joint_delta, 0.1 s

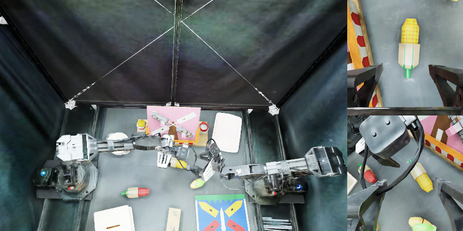R joints 3 -23 50 -76 25 115, 59 -92 192, 35 78 -52, 74 -57 -36, 69. L joints 14 14 5 -4 53 26, 106 11 106, 1 -28 -96, -98 18 -6, 69. Camera -217 18 1244, 43 -2 -90, 2 -100 3

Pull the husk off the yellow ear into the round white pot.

L510539492457496550500
